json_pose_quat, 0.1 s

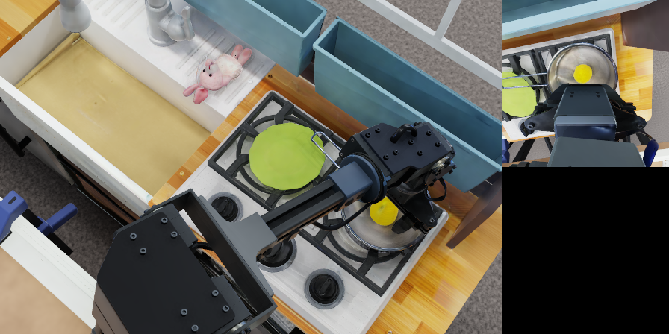R 351 -95 84, 1 0 -100, -18 -98 0, 43. Camera 79 -118 753, 29 24 -93, 64 -77 0
{"arm": {"position": [0.351, -0.095, 0.084], "rotation": [0.001, -0.996, 0.090, -0.003], "gripper": 0.043}}

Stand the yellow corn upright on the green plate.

{"arm": {"position": [0.358, -0.093, 0.083], "rotation": [0.002, -0.996, 0.091, 0.001], "gripper": 0.044}}
